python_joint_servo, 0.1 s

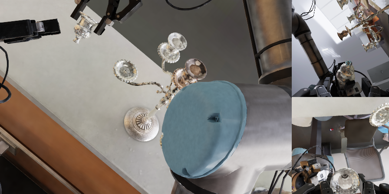R joints 108 -54 47 -37 -62 -145, 436 -14 316, -75 25 -62, -41 -90 14, 51. L joints 41 -55 131 -271 -107 -65, 410 40 302, 39 -88 27, 55 -1 -83, 63. Camera 0 -1 847, 50 -25 -83, 15 -92 36
right.servo_j([1.877, -0.939, 0.817, -0.648, -1.088, -2.538])
right.gripper.move(0.051)
left.servo_j([0.720, -0.965, 2.279, -4.738, -1.868, -1.132])
left.gripper.move(0.063)

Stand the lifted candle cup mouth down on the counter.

right.servo_j([1.875, -0.858, 0.715, -0.520, -1.026, -2.578])
right.gripper.move(0.011)
left.gripper.move(0.062)
